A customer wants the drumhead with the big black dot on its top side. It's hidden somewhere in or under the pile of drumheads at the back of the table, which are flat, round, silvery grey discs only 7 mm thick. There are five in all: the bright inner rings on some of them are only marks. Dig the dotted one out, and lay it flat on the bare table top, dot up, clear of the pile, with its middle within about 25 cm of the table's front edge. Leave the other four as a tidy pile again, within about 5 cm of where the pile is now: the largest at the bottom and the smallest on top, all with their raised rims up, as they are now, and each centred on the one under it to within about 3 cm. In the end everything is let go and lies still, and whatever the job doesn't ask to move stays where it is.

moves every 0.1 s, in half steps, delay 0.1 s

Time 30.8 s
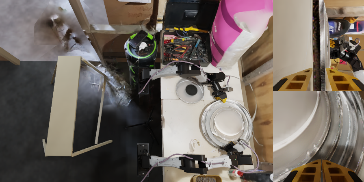C575 R669820247545572553576501435000 L659816314538510408505400491013

R492534486498506506500 L506498508
R488540484498506508500 L504498506
R486540484496506508500 L502498504
R486538482496508510500 L502496502
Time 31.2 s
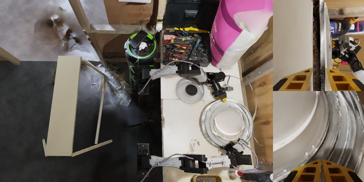C575 R670820247547569555577499436000 L660817315539510408503401490012

R484536482494508512500
R484536480494508512500 L502496500
R484536480492508512500 L502496500
R484536480492508512500 L502496500
R484536480492508512500 L502496500
R484536480492508512500 L502496500
R484536480492508512500 L502496500
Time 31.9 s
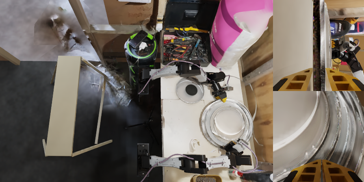C575 R670820247547568556577499437000 L660817315539510408504401490012

R484536480492510514500 L502496500
R484538480492510514500 L502496500
R484538480492510514500 L500496500
R484538480492510514500
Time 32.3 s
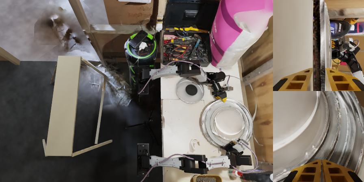C575 R670820247547568557577499437000 L660817315539510408505401491012

R484538480492510514500
R484538480492510514500
R482538480492510514500
R482538480492510514500
R482540480492510514500
R482540480492508514500
R482540480492508514500
R484538480492508514500 L500498500500500498514
R484538480492508514500 L500498500502500498500
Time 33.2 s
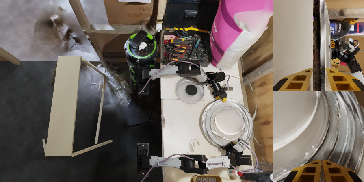C575 R670820247547568557577500436000 L660817315539510408506401491013

R486538480492508512500 L500496498504500498507
R490532482492508508500 L500492496508502490500
R490536482492508510500 L500490492524504493515
R490536482492508510500 L502488490538506499517
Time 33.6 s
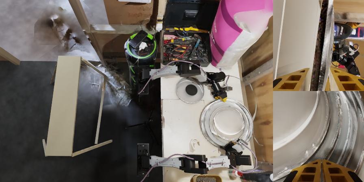C575 R669821247546569556577500436000 L660819315539515409516402491026

R490536482492508510500 L506486484548508491524
R490536484492508510500 L511492476552512481515
R490538482492508510500 L515498474554512481522
R490540484494508510500 L513506466556514485515
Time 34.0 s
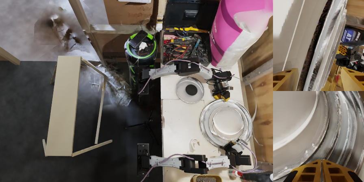C575 R669822247546569556577500436000 L660819317535539415531409472057

R490540482494508510500 L513514466558514489520
R490542484492508510500 L513520464556516493513
R490544482492508510500 L513534462554518497516
R488546482492508510500 L505554462552518503510
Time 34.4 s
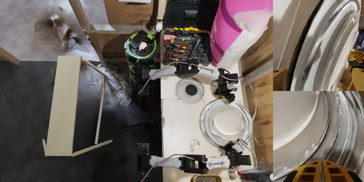C575 R669822247547568556577500436000 L662817315532563429535423447083

R488548482492508512500 L497558474540518503507
R488548482492508512500 L490550486528516501500
R488546482492508512500 L484538496518516498500
R488544482492508512500 L480534502512516500500
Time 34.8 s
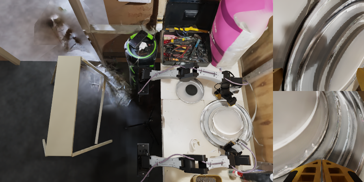C575 R669822247547568556577500436000 L663820316528577442537436433092

R488544482492508512500 L472534511510516502500
R490544482492508512500 L467528521508514502500
R494528488492508512500 L457488531504498502500
R498510494492508510500 L459434543502482496500
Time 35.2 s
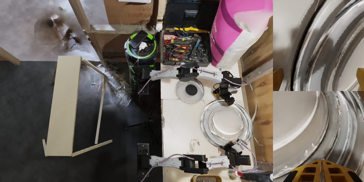C575 R669822247547568556577500436000 L660822317525579444537439430092

R504486496492508510500 L449402559502472496500
R508466496492508506500 L442390565500470496500
R506410490494514500500 L432404572500472500500
R496368484492520498500 L426428576500474502500
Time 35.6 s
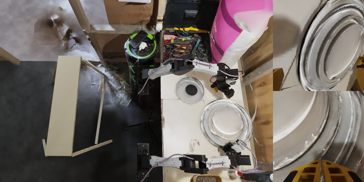C575 R667824245541575552575505434000 L653804328537577448545436437092

R475334471492524494524 L422444580502478504500
R465300463490526486524 L420448578502480504500
R443286455492524482539 L422450574502484504500
R429300448494522482525 L422454568502488506500
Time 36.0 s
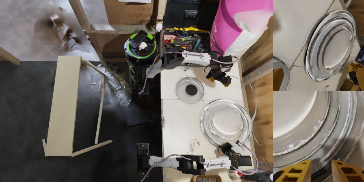C575 R658813242539581545568508427030 L642789342546576454554435446092

R417334442494520486536 L439474551502494506500
R414362434494520488525 L453492531502500504500
R429388444496518488533 L470516509502506506500
R447400459496514488522 L478528495502508508500
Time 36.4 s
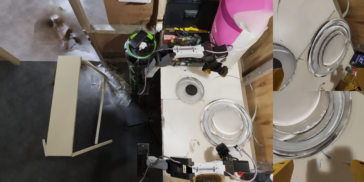C575 R644795234542582539561506421078 L635779352551575459558434452092

R473420475498508486510 L484530490502510508500
R488434486498506486500 L484530490502510506500
R496442490498504486500 L484530490502510506500
R498440490498504486500 L486530490502510506500
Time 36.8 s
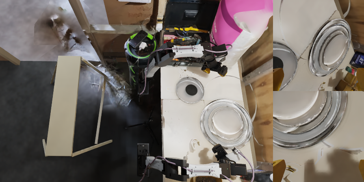C575 R639791231543582537559505419093 L634780353550576459559435452092

R498438490498504486500 L490520490502510504500
R498438492498504486500 L494514492500508502500
R500442492500504486500 L496512492500506502500
R502454494500504488500 L498510492
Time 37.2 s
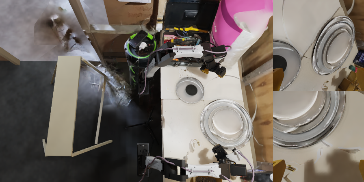C575 R639788230545582536559503419093 L633782352548577458558436450092

R502474496500502494500 L500506496
R504490500 L500506498
R506498500 L500506500
R506498500 L500506500
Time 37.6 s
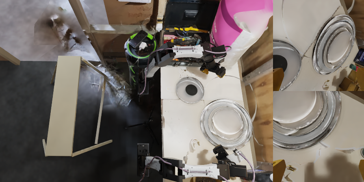C575 R639784230548580535558501418093 L632782352548577458558436449092

R506498500 L500506500
R506498500 L500506500
L502506500
R502506500 L502506500
R500508502 L502506500
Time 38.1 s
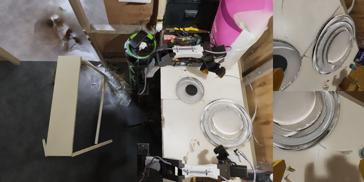C575 R639782230549579535558501418093 L632782352548577458558436449092

R500508500 L502504500
R500508500
R500508500
R500508500
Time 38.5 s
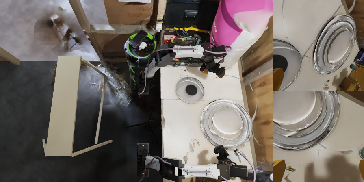C575 R639782230549580535558501418093 L632783352547577458558437449092

R500508500
R500508502
R500506500
R500504502
R500502500
hold
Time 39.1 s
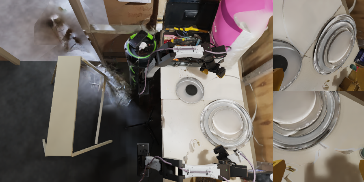C575 R639783230549580535558501418093 L632783352547577457558437449092

hold
hold
hold
hold
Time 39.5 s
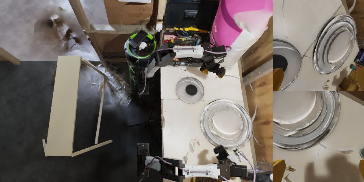C575 R639783230549580535558501418093 L632783352547577457558437449092

hold
hold
hold
hold
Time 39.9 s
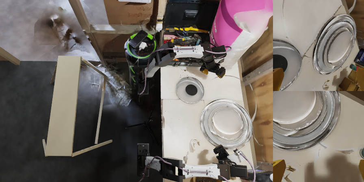C575 R639783230549580535558501418093 L632783352547577457558437449092

hold
hold
hold
hold
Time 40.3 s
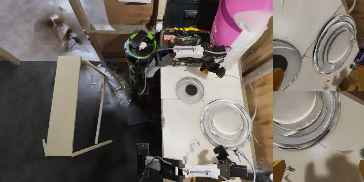C575 R639783230549580535558501418093 L632783352547577457558437449092

done
